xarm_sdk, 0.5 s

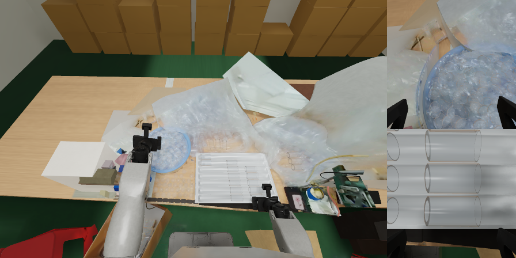R 331 -322 97, 44 0 -90, 0 -100 0, 89. L 590 296 341, 77 10 -63, 0 -99 -15, 89. Base. Camera 159 59 1064, 56 0 -83, 0 -100 0
right.set_servo_cartesian([330.9, -322.4, 97.3, -180.0, -25.9, 0.0])
right.set_gripper_position(840)
left.set_servo_cartesian([589.6, 295.7, 340.5, -166.8, -49.9, -10.0])
left.set_gripper_position(841)
base.move(0.0, 0.0, 0.0)

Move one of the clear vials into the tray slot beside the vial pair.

right.set_servo_cartesian([323.5, -324.3, 89.3, -180.0, -25.3, 0.0])
base.move(-0.3, 0.0, 0.0)
